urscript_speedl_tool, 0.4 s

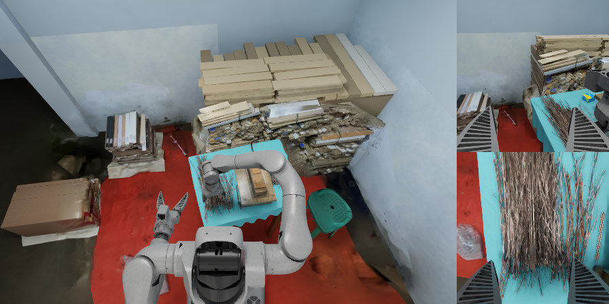R -83 1281 534, 1 100 1, 97 -1 24, 115. L -273 1098 479, 3 33 94, 100 1 -4, 119. Camera 1353, 0 83 55, 100 0 0

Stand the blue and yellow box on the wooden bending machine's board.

speedl(in_tool([0.136, 0.049, -0.021, -0.07, 0.33, 0.15]), a=5) # right
rq_move(7) # right
speedl(in_tool([0.000, 0.000, 0.000, 0.00, 0.00, 0.00]), a=5) # left
rq_move(2) # left
